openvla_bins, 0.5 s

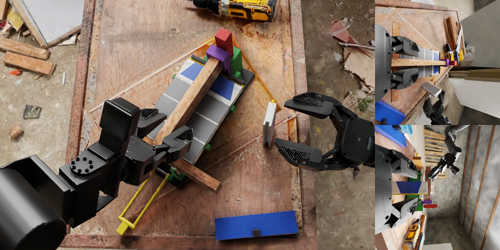R 173 -5 781, -96 -28 8, 29 -92 26, 65. L -27 -2 783, 51 -40 76, 83 47 -31, 40. Camera 849, -17 -33 -93

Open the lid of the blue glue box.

144 159 112 123 147 107 203 128 128 128 128 128 128 124
